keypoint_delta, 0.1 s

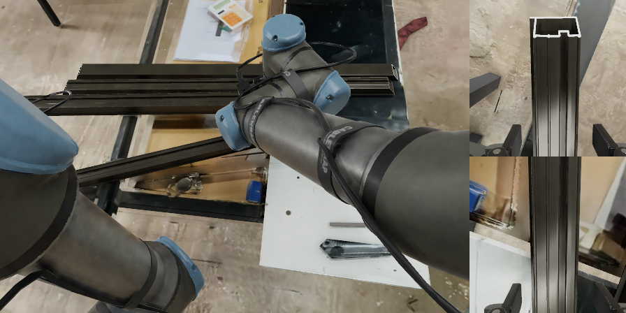R 66 723 456, 1 100 0, -23 0 97, 69. L -477 723 327, 1 100 0, -23 0 97, 70. Camera 751, -6 89 46, 100 6 0

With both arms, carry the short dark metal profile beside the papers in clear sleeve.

R500510499502499495500499504 L500507500499501504501501495
